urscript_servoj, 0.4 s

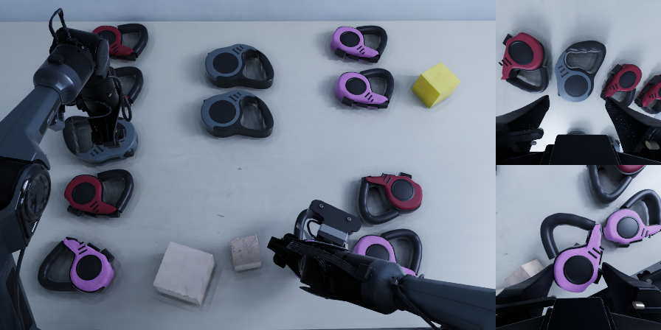R joints 64 89 -38 -19 44 103, 159 -124 69, 23 -9 -97, -46 -89 -2, 84. L joints -9 122 -94 3 66 -113, 424 252 98, 5 8 -100, 97 23 6, 99. Camera 1 5 851, 40 -2 -92, 0 -100 2
servoj([1.1111, 1.5602, -0.6643, -0.3380, 0.7719, 1.7894]) # right
rq_move(39) # right
servoj([-0.1588, 2.1333, -1.6396, 0.0595, 1.1457, -1.9677]) # left
rq_move(3) # left

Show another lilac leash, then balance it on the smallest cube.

servoj([1.1097, 1.5727, -0.6540, -0.3337, 0.7699, 1.7847]) # right
rq_move(0) # right
rq_move(0) # left
